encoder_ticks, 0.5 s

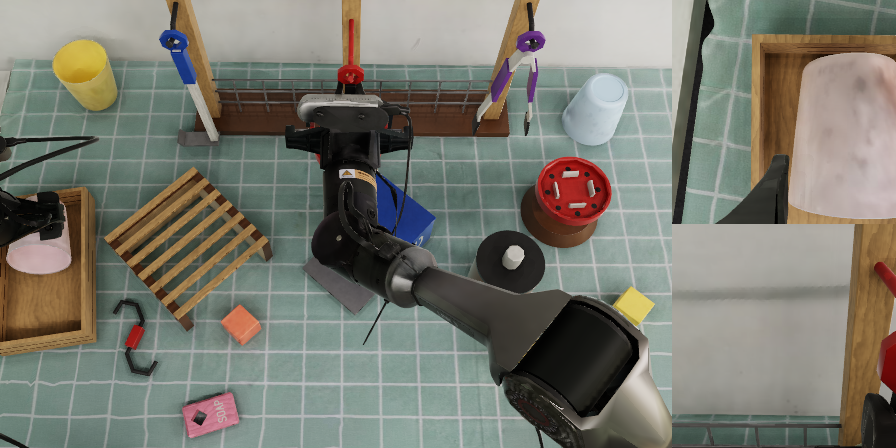R joints 49 120 -82 72 -50 -52, 480 4 176, 98 1 -18, 0 -100 -2, 13. L joints 19 90 -60 -5 45 10, 339 399 99, 34 5 -94, 17 -99 1, 78. Camera -4 -1 862, 41 2 -91, 2 -100 -2
2600,3412,1114,2863,1481,1451,13,2266,3067,1360,1992,2556,2167,78

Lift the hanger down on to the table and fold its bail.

2623,3370,1135,2885,1481,1520,0,2266,3067,1360,1992,2556,2167,79
